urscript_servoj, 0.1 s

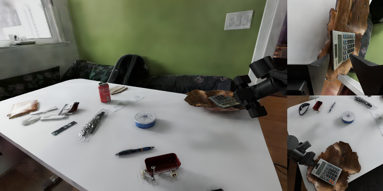R joints -15 87 34 9 8 -82, 353 -119 72, 65 -31 -69, 62 -30 72, 44. Camera 156 582 378, 73 -56 -40, -62 -78 -5
servoj([-0.2599, 1.5115, 0.5912, 0.1489, 0.1324, -1.4337])
rq_move(123)

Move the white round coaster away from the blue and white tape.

servoj([-0.2602, 1.5110, 0.5912, 0.1474, 0.1325, -1.4335])
rq_move(125)
